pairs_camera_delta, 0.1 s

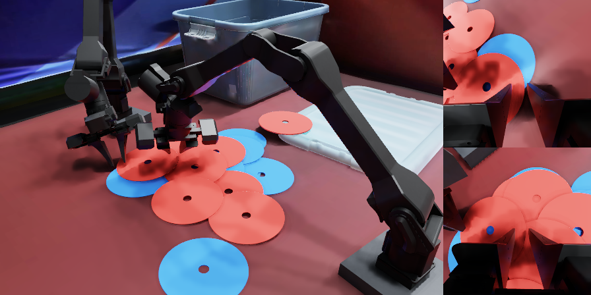R -115 6 925, -17 53 83, 97 -7 24, 23. L -254 31 915, 33 94 3, -94 34 -8, 26. Camera 499, 0 -87 -49

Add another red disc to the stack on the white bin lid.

R: position x=-1 y=+3 z=+1 rotation rx=-0.1 ry=-0.1 rz=+0.1 grip=+2 | L: position x=-1 y=+3 z=+2 rotation rx=+0.2 ry=-0.1 rz=+0.1 grip=-1
